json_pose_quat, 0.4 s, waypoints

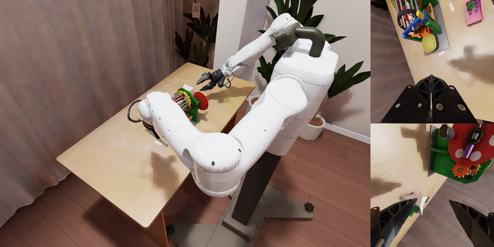R 506 -211 117, 57 68 -46, 3 54 84, 74. L 451 295 207, 49 -26 -83, -75 35 -55, 0. Camera -54 745 856, 41 -59 -69, -82 -57 0
{"right": {"position": [0.506, -0.211, 0.117], "rotation": [0.256, 0.159, 0.838, 0.455], "gripper": 0.074}, "left": {"position": [0.451, 0.295, 0.207], "rotation": [0.142, -0.511, 0.809, -0.253], "gripper": 0.000}}

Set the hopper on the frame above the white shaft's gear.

{"right": {"position": [0.529, -0.227, 0.105], "rotation": [0.313, 0.185, 0.830, 0.422], "gripper": 0.075}, "left": {"position": [0.451, 0.294, 0.207]}}
